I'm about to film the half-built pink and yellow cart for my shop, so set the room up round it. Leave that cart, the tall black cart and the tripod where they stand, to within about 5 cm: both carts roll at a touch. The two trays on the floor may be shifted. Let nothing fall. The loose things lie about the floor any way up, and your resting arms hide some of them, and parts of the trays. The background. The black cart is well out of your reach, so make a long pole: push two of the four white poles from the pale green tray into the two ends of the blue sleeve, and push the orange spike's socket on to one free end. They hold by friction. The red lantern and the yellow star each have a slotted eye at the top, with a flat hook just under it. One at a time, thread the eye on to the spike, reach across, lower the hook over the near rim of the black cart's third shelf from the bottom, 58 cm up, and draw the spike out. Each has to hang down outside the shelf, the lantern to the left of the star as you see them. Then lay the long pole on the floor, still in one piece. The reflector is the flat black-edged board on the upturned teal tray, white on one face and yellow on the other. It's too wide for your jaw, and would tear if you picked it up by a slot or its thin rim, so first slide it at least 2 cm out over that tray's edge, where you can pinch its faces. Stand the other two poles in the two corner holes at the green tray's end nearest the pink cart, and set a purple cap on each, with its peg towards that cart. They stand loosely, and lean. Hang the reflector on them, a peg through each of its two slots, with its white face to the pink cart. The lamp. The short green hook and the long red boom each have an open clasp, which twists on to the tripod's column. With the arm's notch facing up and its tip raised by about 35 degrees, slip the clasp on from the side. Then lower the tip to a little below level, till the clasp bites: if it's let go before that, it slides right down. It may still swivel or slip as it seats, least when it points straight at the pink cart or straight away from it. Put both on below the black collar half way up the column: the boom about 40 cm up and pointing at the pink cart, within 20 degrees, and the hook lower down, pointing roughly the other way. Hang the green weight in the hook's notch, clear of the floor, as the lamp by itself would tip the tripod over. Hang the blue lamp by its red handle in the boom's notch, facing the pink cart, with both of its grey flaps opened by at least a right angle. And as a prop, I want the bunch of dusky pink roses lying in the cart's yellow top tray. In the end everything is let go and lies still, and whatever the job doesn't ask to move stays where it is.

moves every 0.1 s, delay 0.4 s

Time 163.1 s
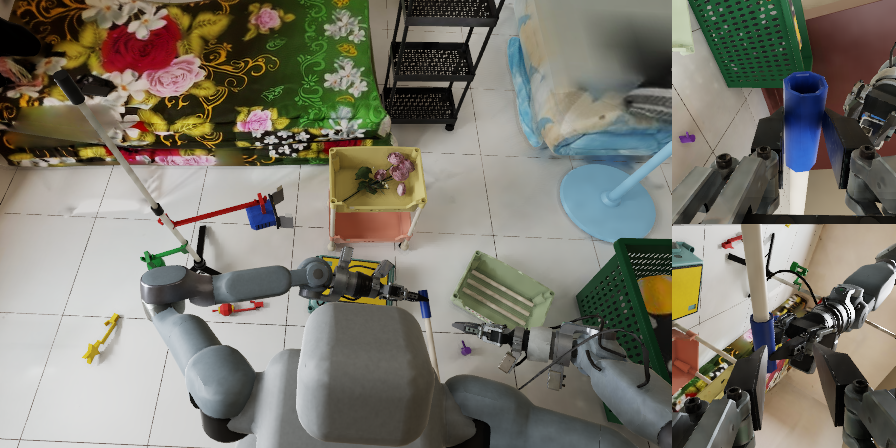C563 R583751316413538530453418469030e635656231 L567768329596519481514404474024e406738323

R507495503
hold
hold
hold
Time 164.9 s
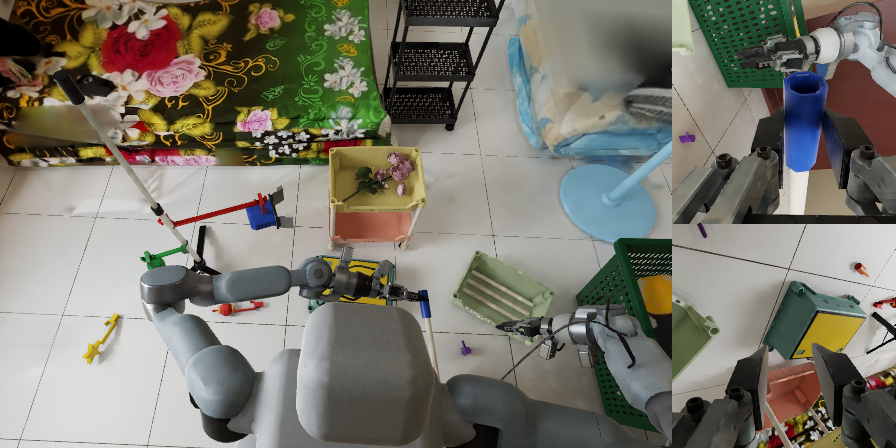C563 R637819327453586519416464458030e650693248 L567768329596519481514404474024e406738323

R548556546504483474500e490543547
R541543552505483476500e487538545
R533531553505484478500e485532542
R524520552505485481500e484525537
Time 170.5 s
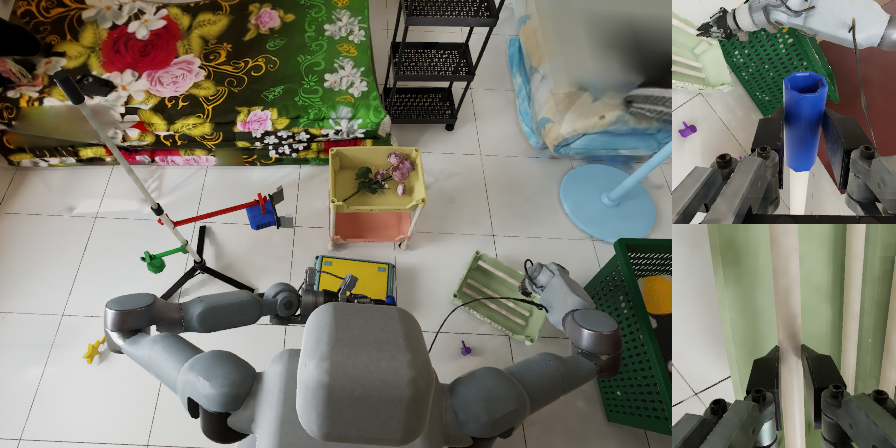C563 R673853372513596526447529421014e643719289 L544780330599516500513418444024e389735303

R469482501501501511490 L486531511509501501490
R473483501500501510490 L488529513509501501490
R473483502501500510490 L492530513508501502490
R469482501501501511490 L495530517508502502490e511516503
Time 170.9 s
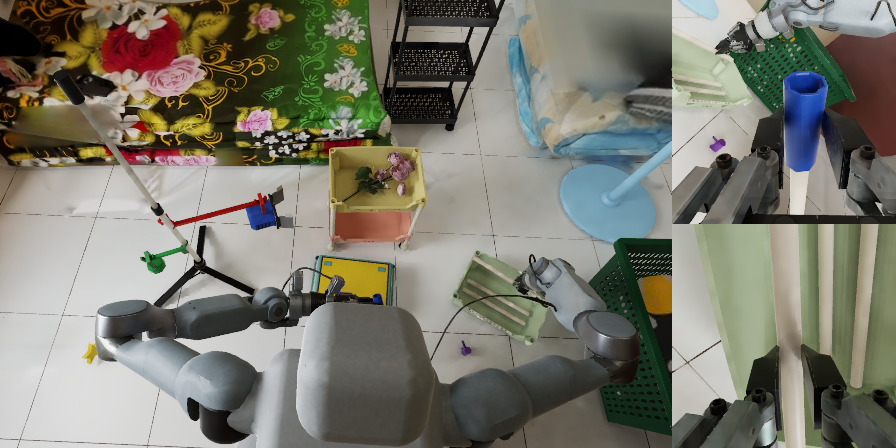C563 R661847371500597526443521421014e646714285 L537788334599514502512428432024e388735301

R473483499500501510490 L496527517507502501490e511516502
R472483501500500510490 L502524523506501501490
R470482501501501511490 L508522526505501501490
R474483501501501510490 L509518524504502501490
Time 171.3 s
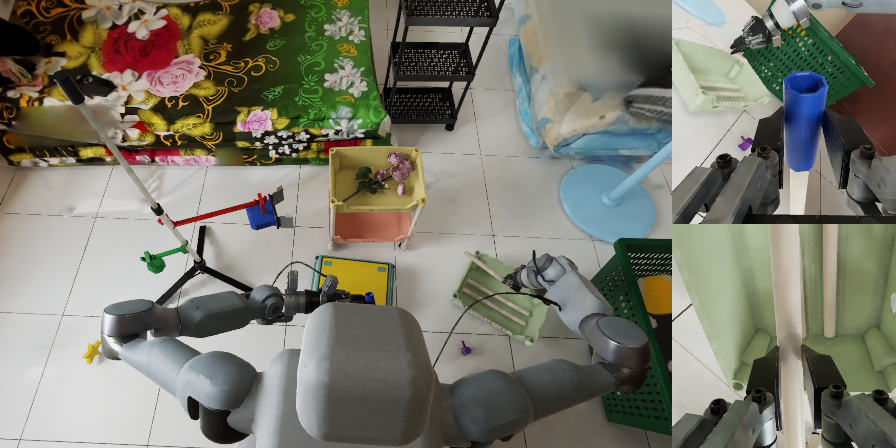C563 R649841371486596526440512421014e647711282 L534798339599516501511437423024e391739303

R473483500501500510490 L504510516
R470482501501501511490 L500504507
R473484500500501510490
R473483500500500510490
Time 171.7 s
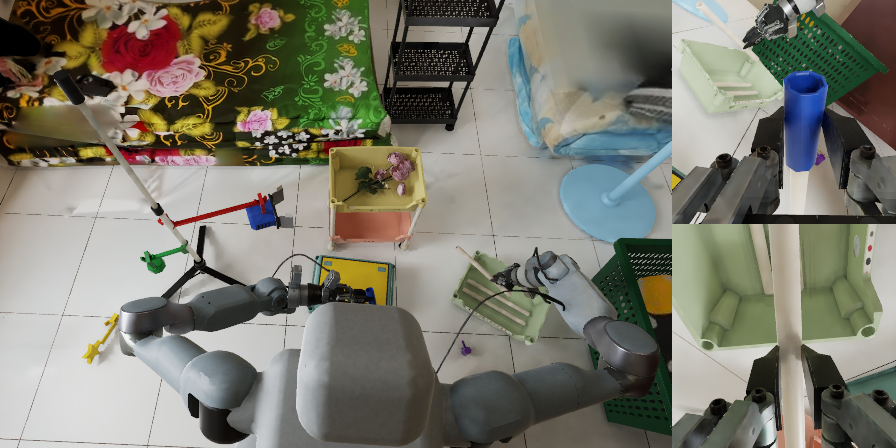C563 R639835371474593526438504422014e648710280 L537805347599516500509441420024e396743305

R471481500501501511490
R474483500501501509490
R473484499500500509490
R469483499500500511490
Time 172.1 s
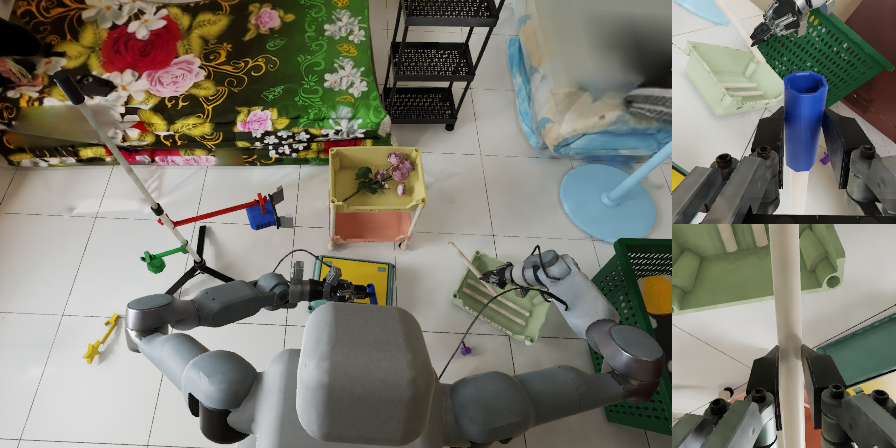C563 R627829371461588526438495422014e649709278 L537806348599517500510442419024e398744307

R473485499500501510490
R474486498500501510490
R471484497500501511490
R473485498500500510490
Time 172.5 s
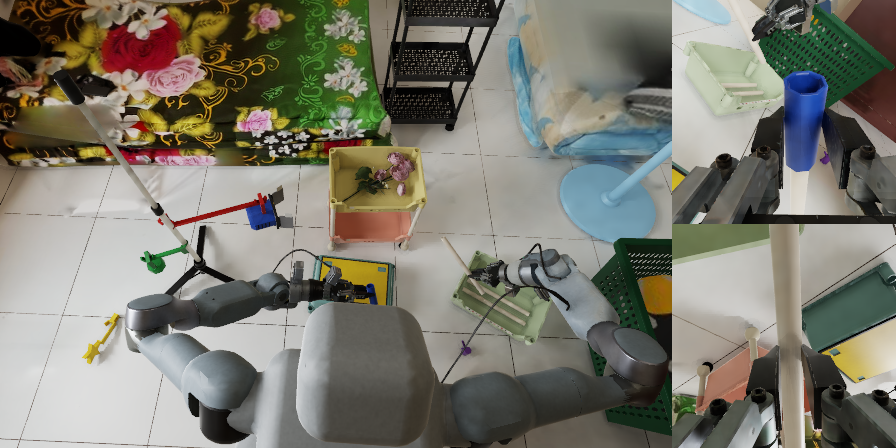C563 R615822371448581527439486422014e649708276 L537806348599517500510442419024e398744307

R473485497500500510490
R470484498500501511490
R472486498500500510490
R473486497500500509490
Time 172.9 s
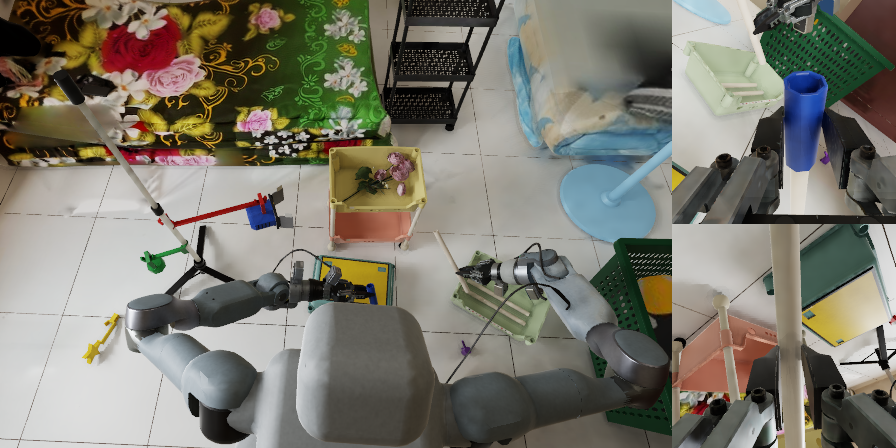C563 R604816370437573527441477423015e649709275 L537806348599517500510442419024e398744307

R470484498500501510490
R471485498500500510490
R472486498500500510490
R470484498500501511490
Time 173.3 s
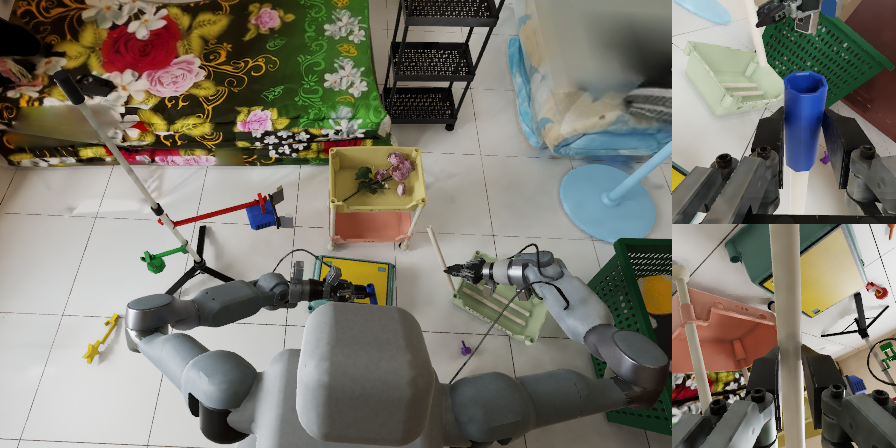C563 R593810370428564527444469423015e649709275 L537806348599517500510442419024e398744307

R471485497500500510490
R471486497500500510490
R468484498500500511490
R471486497499500510490
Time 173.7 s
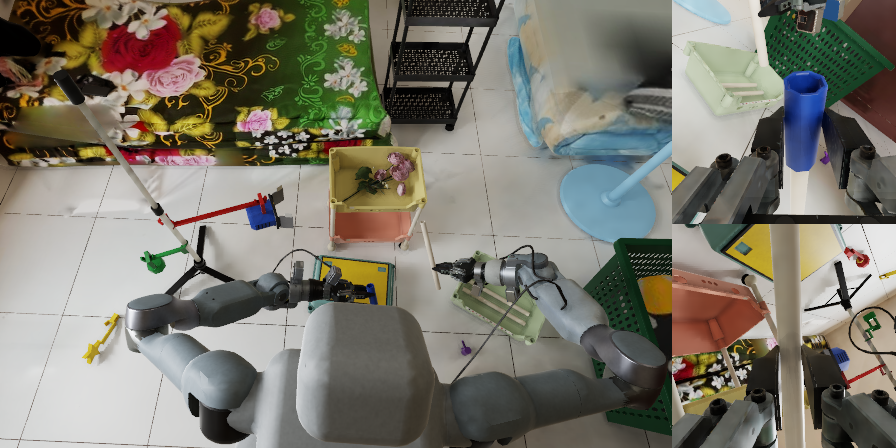C563 R581803370419552529448461424015e649710275 L537806348599517500510442419024e398744307

R471485498499500510490
R469484498500500511490
R470485497500500510490
R471486497500500510490
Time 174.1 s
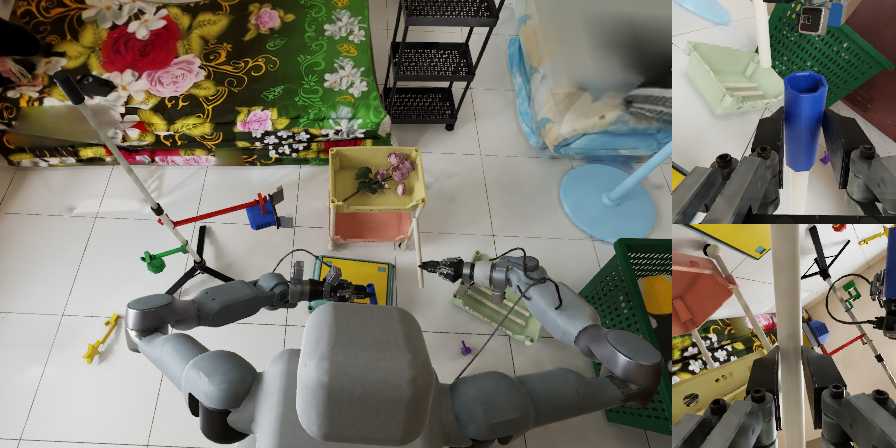C563 R569797369413540529454453424015e649712277 L537806348599517500510442419024e398744307

R469484498500501511490
R471486498500500510490
R471486497500500510490
R472485498500500510490
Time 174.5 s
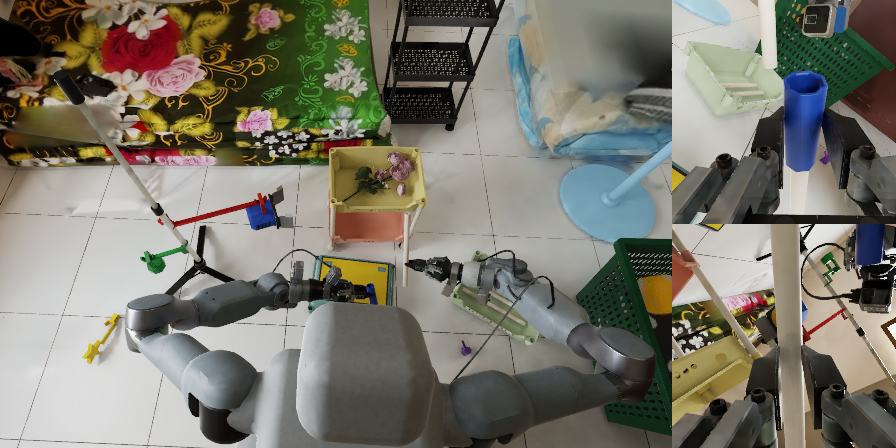C563 R558791369408527529461447425015e648714279 L537806348599517500510442419024e398744307

R472486497500500510490
R484492498500500506490
R487494498499500504490
R488492500500501505490
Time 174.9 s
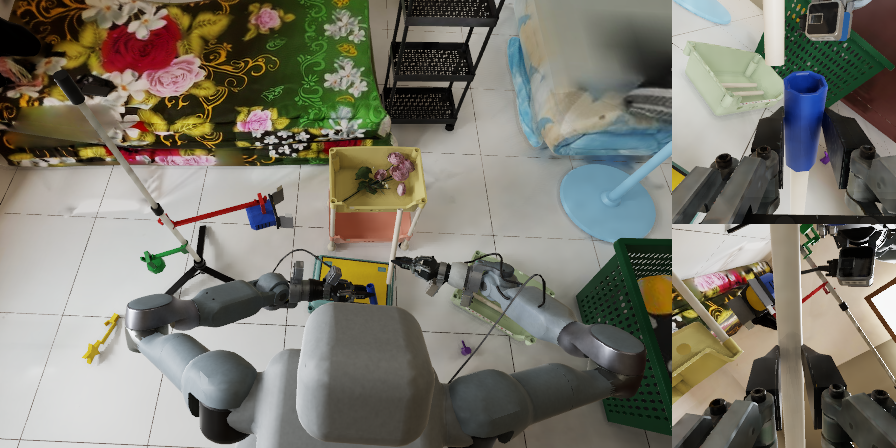C563 R547785368405513530468442425015e646717281 L537806348599517500510442419024e398744307

R486492499500500505490
R489495498500500504490
R491495500500500503490
R492496499500500503490
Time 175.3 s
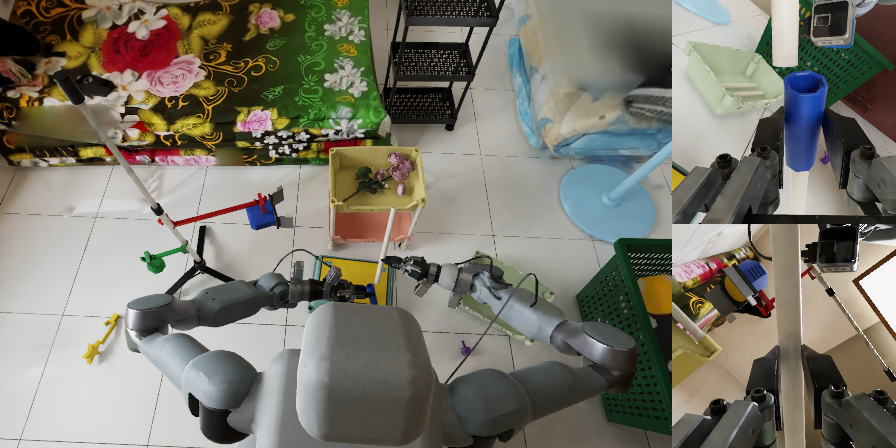C563 R540781368405504530473439425015e645720283 L537806348599517500510442419024e398744307

R493496500
R493496499500500502490
R493495500500500503490
R495497500
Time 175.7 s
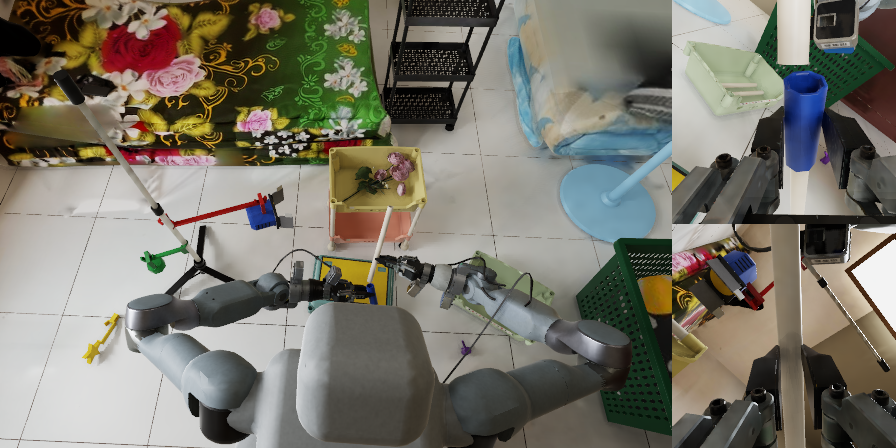C563 R536779368405501530476438425015e644722284 L537806348599517500510442419024e398744307

hold
hold
hold
hold
